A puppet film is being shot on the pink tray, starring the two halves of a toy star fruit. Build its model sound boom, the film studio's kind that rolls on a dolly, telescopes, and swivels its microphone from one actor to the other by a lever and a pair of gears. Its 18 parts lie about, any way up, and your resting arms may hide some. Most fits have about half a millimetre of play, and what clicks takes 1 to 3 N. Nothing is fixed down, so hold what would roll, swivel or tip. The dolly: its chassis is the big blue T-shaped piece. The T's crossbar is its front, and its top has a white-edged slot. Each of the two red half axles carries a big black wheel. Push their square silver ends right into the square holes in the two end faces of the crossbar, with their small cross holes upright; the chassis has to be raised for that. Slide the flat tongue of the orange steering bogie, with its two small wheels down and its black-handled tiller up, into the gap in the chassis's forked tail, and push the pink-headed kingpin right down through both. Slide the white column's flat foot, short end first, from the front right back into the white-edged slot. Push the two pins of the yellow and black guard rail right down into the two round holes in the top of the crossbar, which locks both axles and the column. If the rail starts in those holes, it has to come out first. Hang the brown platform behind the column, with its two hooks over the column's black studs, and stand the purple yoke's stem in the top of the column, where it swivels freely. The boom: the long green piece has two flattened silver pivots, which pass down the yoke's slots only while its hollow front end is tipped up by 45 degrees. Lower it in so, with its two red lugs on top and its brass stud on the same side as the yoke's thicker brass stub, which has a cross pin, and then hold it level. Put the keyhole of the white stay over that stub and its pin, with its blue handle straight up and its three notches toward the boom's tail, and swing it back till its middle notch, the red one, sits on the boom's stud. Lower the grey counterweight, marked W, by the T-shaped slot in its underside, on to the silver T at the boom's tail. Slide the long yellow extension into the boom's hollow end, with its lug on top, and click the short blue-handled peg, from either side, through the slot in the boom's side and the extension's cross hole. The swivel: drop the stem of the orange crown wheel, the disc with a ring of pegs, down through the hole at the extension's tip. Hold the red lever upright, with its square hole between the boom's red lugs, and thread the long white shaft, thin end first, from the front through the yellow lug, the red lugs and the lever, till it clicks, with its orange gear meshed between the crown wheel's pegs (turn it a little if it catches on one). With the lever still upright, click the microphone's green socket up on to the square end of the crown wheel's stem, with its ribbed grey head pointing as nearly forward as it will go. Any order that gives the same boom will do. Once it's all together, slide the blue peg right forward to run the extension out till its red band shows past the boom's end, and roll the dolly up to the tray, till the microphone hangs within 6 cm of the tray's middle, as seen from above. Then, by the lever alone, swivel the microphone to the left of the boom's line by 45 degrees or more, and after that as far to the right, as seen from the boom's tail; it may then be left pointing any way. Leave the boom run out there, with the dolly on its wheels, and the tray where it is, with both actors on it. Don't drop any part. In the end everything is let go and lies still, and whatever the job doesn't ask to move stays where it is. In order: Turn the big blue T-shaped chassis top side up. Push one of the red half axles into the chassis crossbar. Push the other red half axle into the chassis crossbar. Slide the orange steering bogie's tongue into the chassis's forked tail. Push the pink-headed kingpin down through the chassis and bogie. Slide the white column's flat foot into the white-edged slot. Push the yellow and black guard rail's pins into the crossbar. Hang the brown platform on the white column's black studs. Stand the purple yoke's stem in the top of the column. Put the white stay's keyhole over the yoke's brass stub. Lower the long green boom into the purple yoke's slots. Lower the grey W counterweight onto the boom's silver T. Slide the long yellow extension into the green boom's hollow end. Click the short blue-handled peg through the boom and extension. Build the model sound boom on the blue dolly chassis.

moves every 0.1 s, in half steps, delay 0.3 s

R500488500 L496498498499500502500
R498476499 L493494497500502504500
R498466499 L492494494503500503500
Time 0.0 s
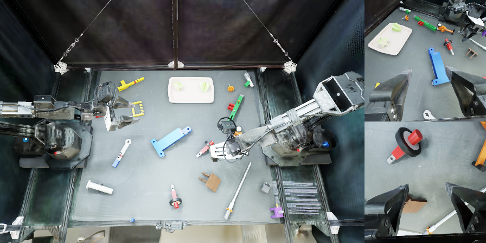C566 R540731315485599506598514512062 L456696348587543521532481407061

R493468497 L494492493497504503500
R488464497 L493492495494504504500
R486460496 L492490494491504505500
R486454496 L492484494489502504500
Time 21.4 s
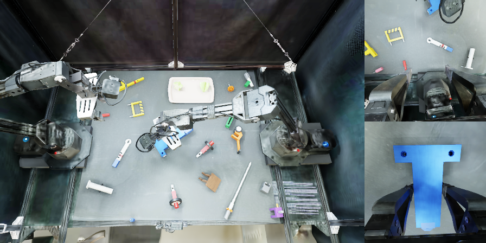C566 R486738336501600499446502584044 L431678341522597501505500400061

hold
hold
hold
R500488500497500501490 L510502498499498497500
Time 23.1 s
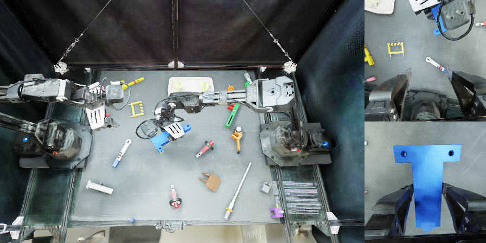C566 R484723334485596475444512582044 L442682337541590513524503403061

R508490497467502510490 L527514494511484479500
R509488495467502510490 L528514495511484479500
R509490493467502510490 L528514497511484479500
R508488492467502510490 L527516494513484480500
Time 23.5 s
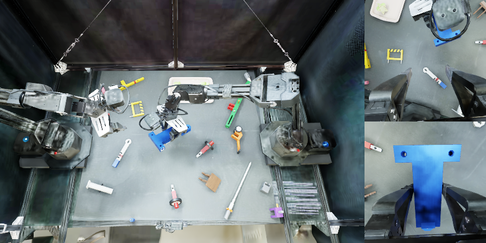C566 R484720333477589460442521579044 L447684335551583522537502407061

R508488492467502510490 L527516494513484480500
R508488492467504510490 L528516495513484480500
R508486492466502509490 L528516497513484480500
R507486494465502511490 L528514497513482480500
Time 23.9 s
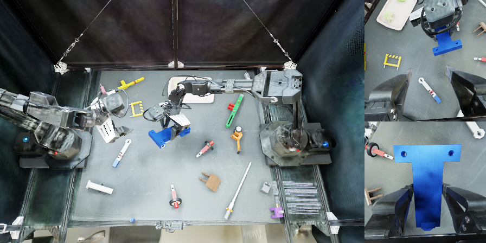C566 R485716333471579446439529574044 L452686334558575532548500412061

R509486495466502509490 L526514496514484482500
R509490495466502509490 L525514498515484480500
R508490492464502508490 L527514498515482480500
R508496492464502508490 L525512498515482480500
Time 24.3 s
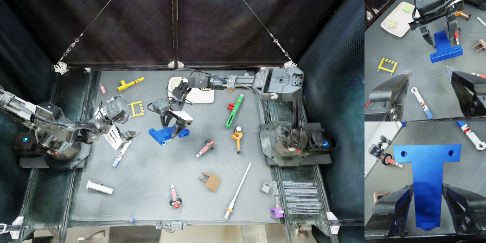C566 R485712332465566434436535569044 L457688332563565542558496419061

R507498494464502508490 L525510498515482480500
R507502494462502508490 L526510496515482480500
R508504492463500506490 L525508498513482480500
R506502496463500506490 L528504495512482477500
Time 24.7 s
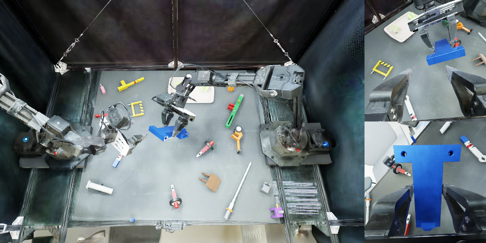C566 R485707331460551424432539562044 L462691330565555553567492426061

R508502497462500508490 L531502494513482475500
R506500496462502508490 L529500493512482477500
R507502499463502506490 L529498493512482477500
R505498498460502507490 L529498493512482477500
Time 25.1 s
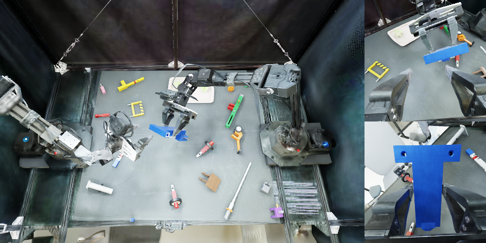C566 R486703330457534416428544554044 L466694329563544563575487435061

R506500501462502508490 L527498492512482477500
R506500501462502508490 L527500492512480477500
R506500501462500508490 L529498493513480475500
R506500501464500508490 L527498492512482477500
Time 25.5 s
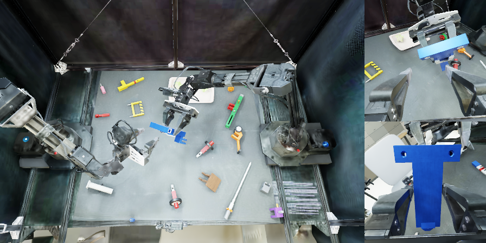C566 R486700330456516412424547546044 L471696327560533573580480443061

R507494503466502507490 L527498492512482477500
R507488503467502505490 L527496492510482476500
R506486501467502505490 L525496493510482476500
R506498501475502502490 L517492496507488483500
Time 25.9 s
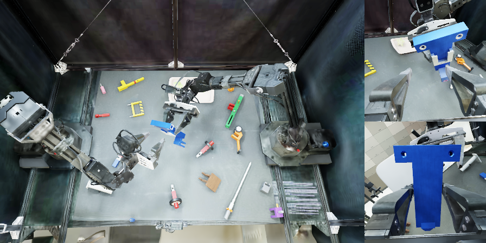C566 R487696329457497410420547537044 L476698326554521581583472452061

R504510500484502497490 L515492496507488483500
R502518501489500495490 L517492496507486483500
R503520499491500496490 L518494499508484482500
R502522501491500496490 L517492501508484482500
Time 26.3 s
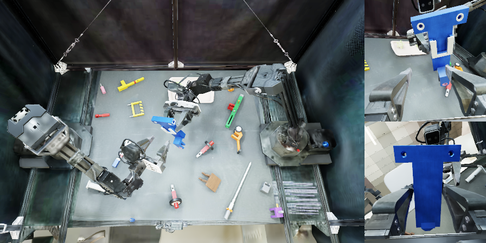C566 R488691329457484411418547532044 L480700324549512587584465458061

R502518501491502496490 L511490505506488487500
R503516499495500496490 L508490506505490489500
R503510499 L510488507506490487500
R500506500 L513490506506488487500
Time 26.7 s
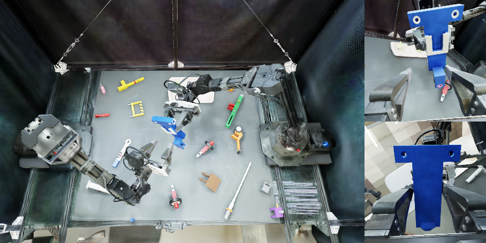C566 R488692329456483412418548531044 L483702322543506590583459463061

L510488507506488487500
L510486507506490487500
L508486506505490489500
L508486508505492489500
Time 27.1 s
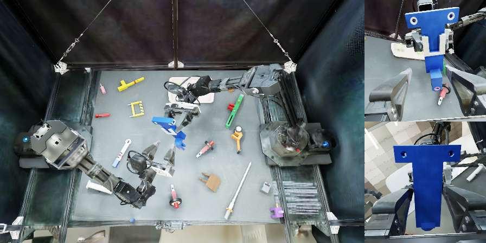C566 R488693329456482412419550530044 L485703322538502592583455467061

L507486509503494493500
L509486510502496494500
L510484511502496494500
L509486510
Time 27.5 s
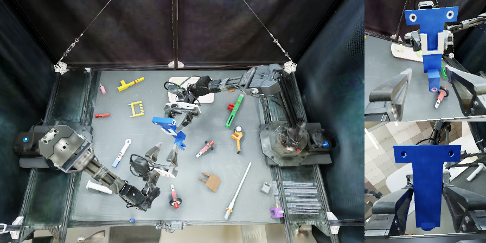C566 R488694329456482412419550530044 L487703321534498594582452469061

L509486510
L510484511
L510486511
L510486511
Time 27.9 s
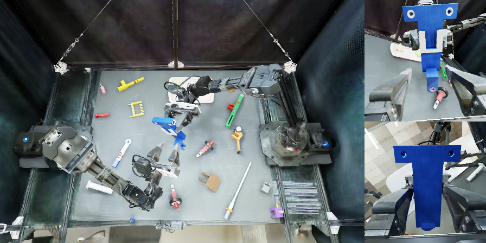C566 R488694329456482412419550530044 L489704322533498594582451470061

L507484509
L503482508
L501482507
L501484509
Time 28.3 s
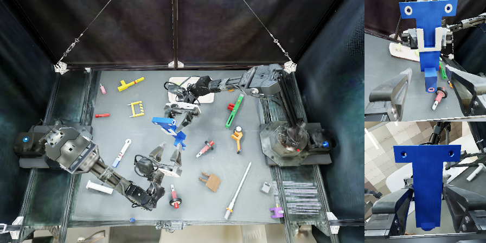C566 R488694329456482412419550530044 L490705322533498594581450470061

L501482509
L501480509
L499484506
L498484504
L497488501
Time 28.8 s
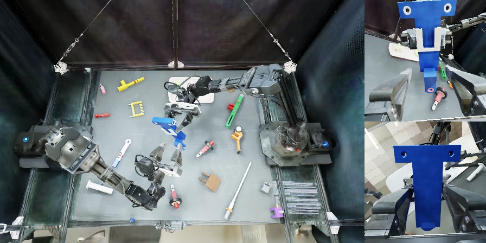C566 R488694329456482412419550530044 L491704322533497594581450470061

L497492501
L499494502
hold
hold
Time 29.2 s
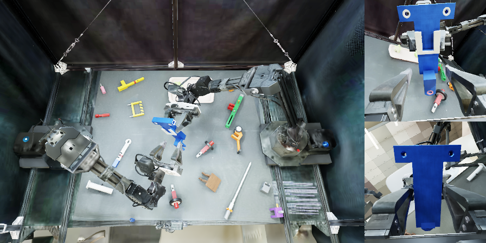C566 R488694329456482412419550530044 L491703323532496595581450470061

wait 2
L504498517
L509496530501500498500
L509496530
L509498530
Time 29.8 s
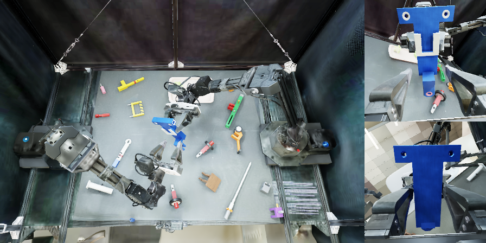C566 R488694329456482412419550530044 L491702323532496595581450470061

L508500521
L508502521
L505502513
L503502512
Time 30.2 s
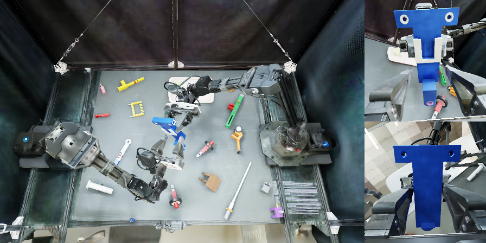C566 R488694329456482412419550530044 L492701328532496595581450471061

L504500511
L505502513
L506502516
L505502513
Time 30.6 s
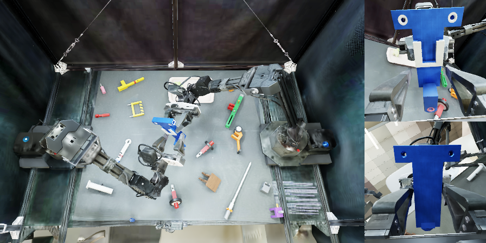C566 R488694329456482412419550530044 L493701331532496595581450470061

L503502508
hold
hold
L501504498
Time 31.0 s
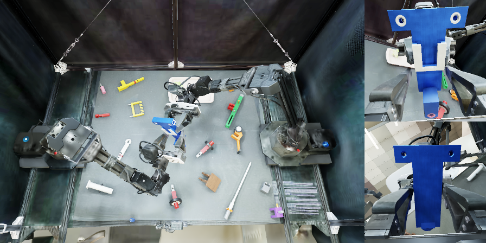C566 R488694329456482412419550530044 L494701333532496595581450471061

hold
L500502500500500500460
L500502500500500500460
L500502500500500500460
L501502498500500500460
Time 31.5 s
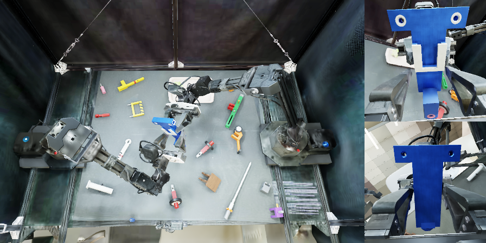C566 R488694329456482412419550530044 L494701334532496595581449470055

L500502500500498500460
L500504500500498500460
hold
hold
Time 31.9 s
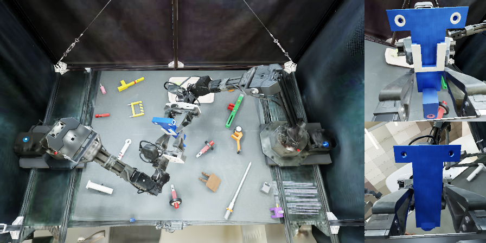C566 R488694329456482412419550530044 L494701334532496595581449470044

hold
hold
hold
hold
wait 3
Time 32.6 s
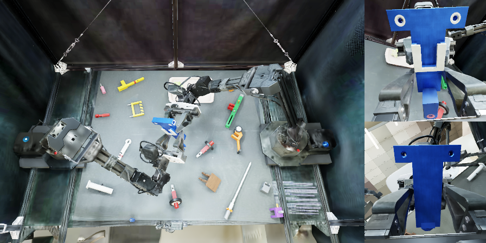C566 R488694329456482412419550530044 L494701333532496595581449470044

hold
R500498500500502500514
R499498502499502502510
R499498502500502500509
R503502499 L501494498
R503502497 L503492499
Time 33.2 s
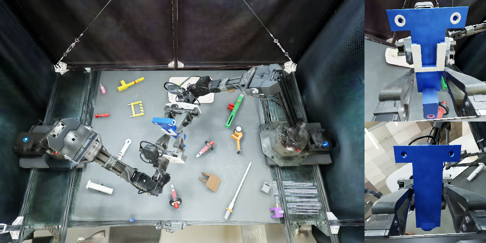C566 R488693329456482412419550530049 L494702334531496595581449471044

R505502498 L503494499
R507502505 L502494501
R508504512 L502496501
R509504519
R509504524
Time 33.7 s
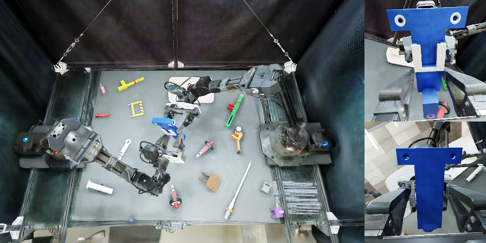C566 R488694329456482412419550530054 L494702334531496595581449471044

R508504521
R508506521
R505506518
R506508516
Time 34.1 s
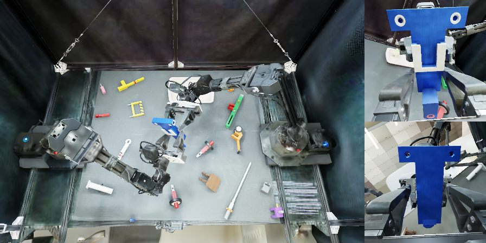C566 R489694331456482412419550530054 L494702333531496595581449471044

R504508517
R504510515
R505508518
R505508518
